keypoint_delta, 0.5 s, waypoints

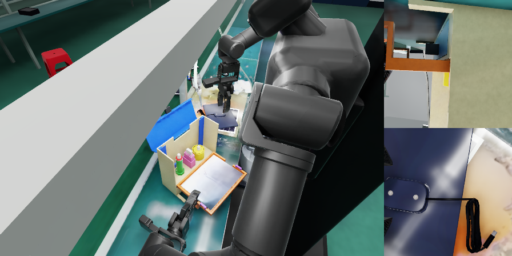R 166 730 935, -2 100 1, -32 -1 95, 58. L 16 730 413, 45 3 89, -2 -100 4, 4. Camera 788, 0 69 73, 100 0 0

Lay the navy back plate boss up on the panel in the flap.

R490537498503499493500500501 L488500480500492501500512500
